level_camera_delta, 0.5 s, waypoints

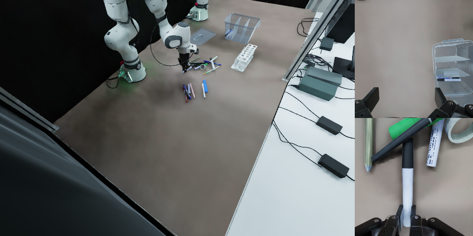R 10 842 1014, 0 100 0, 63 0 -78, 15. L 670 384 1560, 3 100 6, -61 7 -79, 88. Camera 862, -5 83 55, 100 6 0

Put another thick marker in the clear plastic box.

R501481500489500513485
